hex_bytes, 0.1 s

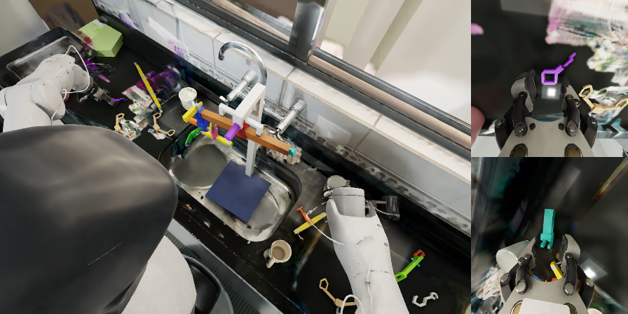R 400 871 232, 47 86 19, -5 24 -97, 47. L -545 916 736, 18 95 24, 84 -3 -54, 47. Camera 931, 0 89 45, 100 0 0

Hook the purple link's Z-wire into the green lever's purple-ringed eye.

80080080080080080099C8008008007F980C7ECCD9
